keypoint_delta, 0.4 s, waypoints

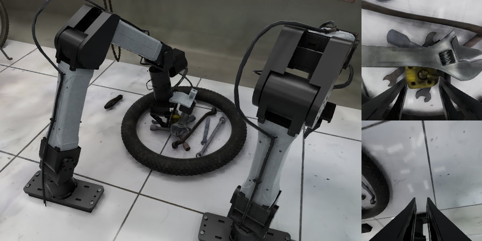R 308 507 535, -1 100 -1, 86 1 -52, 22. L -41 626 718, 13 99 -7, -29 -3 -96, 62. Camera 641, 0 66 75, 100 0 0

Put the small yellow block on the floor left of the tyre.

R500500500496500502504500498 L504494504505501498506498507
